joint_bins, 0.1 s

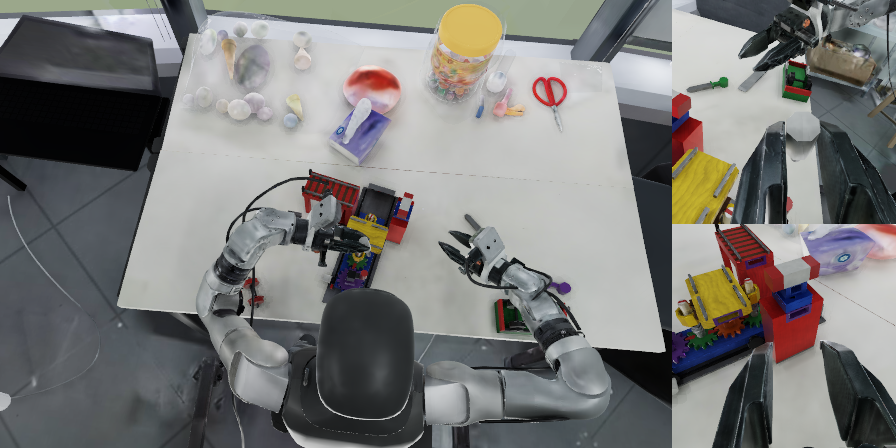R joints -40 -102 57 -15 83 -13 30, 298 -170 159, 61 70 -37, 76 -66 0, 27. L joints -49 45 -6 -18 -60 61 -50, 253 0 216, 0 -97 -23, -97 -5 25, 16. Camera -41 37 993, 39 2 -92, 9 -100 2

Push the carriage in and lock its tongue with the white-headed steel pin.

128 128 128 128 128 128 128 80 140 134 125 116 137 120 124 0
